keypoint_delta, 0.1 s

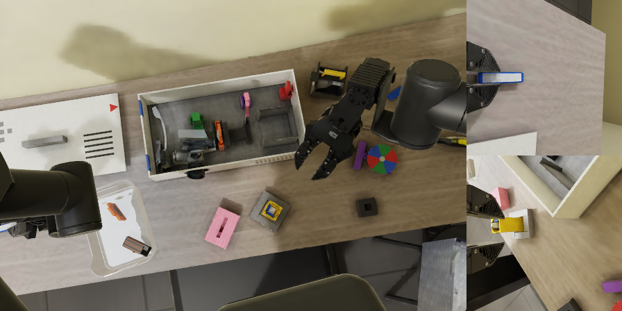R 162 833 111, -25 86 -44, 81 -6 -58, 32. L -513 960 -1, -68 71 -16, -23 0 97, 16. Camera 990, 0 99 17, 100 0 0

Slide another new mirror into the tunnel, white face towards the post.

R510492506511512522516510514 L505462503504500484496500517
